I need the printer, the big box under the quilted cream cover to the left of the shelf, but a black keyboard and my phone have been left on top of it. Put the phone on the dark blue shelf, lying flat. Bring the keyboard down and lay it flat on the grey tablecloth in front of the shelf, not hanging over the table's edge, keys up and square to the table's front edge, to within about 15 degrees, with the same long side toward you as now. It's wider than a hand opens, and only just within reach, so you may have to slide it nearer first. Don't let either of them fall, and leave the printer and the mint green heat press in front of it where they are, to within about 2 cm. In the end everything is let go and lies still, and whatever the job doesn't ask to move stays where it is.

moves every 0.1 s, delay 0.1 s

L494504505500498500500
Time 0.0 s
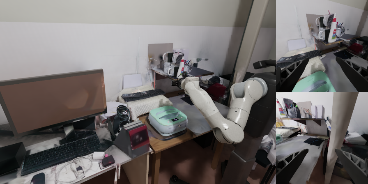C524 R775622555435526571574499567083e783637446 L577592505500527596600503500082e619623398

L488509510499497500500
L478517518499494499500
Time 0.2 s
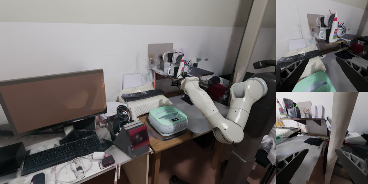C524 R775622555435526571574499567083e783637446 L576593507498527596600503501082e618623398

L470523524499491499500
L464528529498490498500e486491506
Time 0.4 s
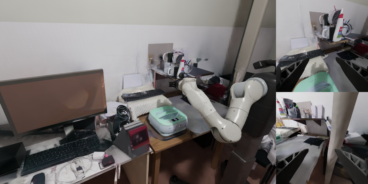C524 R775622555435526571574499567083e783637446 L569598512491528596600502509082e616623400

L462529532498489498500e481487508
L460534532497488498500
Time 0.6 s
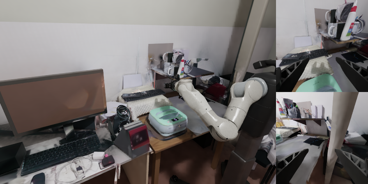C524 R775622555435526571574499567083e783637446 L563602517485529595599502515082e613622402

L461533532497489498500
L460531532497489498500
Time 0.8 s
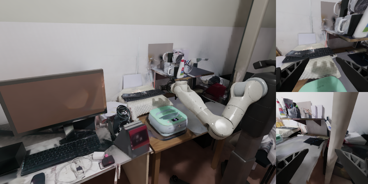C524 R775622555435526571574499567083e783637446 L552610525476531592597501525082e609620407

L460531532498489499500
L461530532498489499500
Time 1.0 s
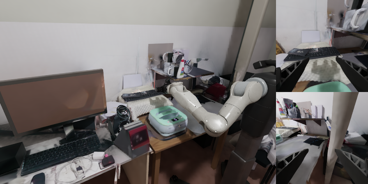C524 R775622555435526571574499567083e783637446 L546615531470533590595501531082e606620411

L461530532498489498500
L462527532498490498500e484495538
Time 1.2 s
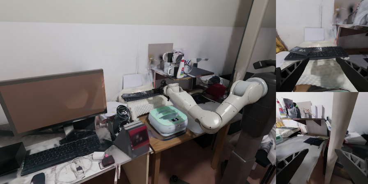C524 R775622555435526571574499567083e783637446 L536622539462534586592500540082e601619419

L463527532498490499500e488498542
L466523531498491499500
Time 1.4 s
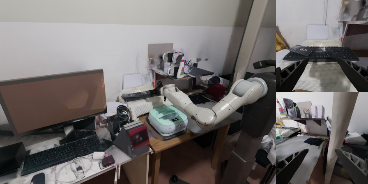C524 R775622555435526571574499567083e783637446 L531627544458535583589500545082e599619425

L472521531499493499500
L479513522500495499500
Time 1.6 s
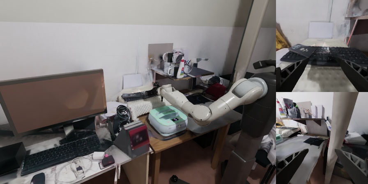C524 R775622555435526571574499567083e783637446 L524631551453537581587500550082e598619434

L486511513499497499500
L492504505
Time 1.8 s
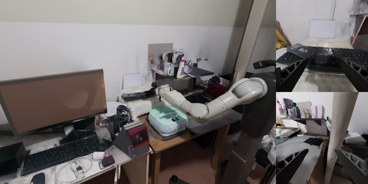C524 R775622555435526571574499567083e783637446 L520634555451537579585500553082e598619441

L498502502
hold
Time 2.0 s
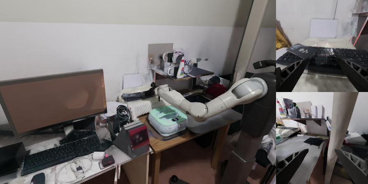C524 R775622555435526571574499567083e783637446 L519634556451538578585500553082e598619442

hold
hold
